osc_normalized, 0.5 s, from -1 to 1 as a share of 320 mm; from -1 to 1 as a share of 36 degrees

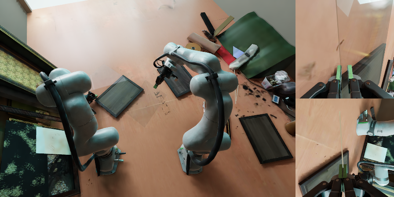R 441 -48 201, -64 53 -56, -45 34 83, 3. L 456 462 21, 60 -46 -66, 52 -41 75, 16. Camera -187 40 1168, 48 -2 -88, -1 -100 2

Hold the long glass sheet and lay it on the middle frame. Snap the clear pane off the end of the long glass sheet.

[-0.109, -0.027, 0.088, -0.100, -0.149, 0.103, 1.00, 0.004, -0.006, 0.095, -0.007, -0.005, -0.007, 1.00]
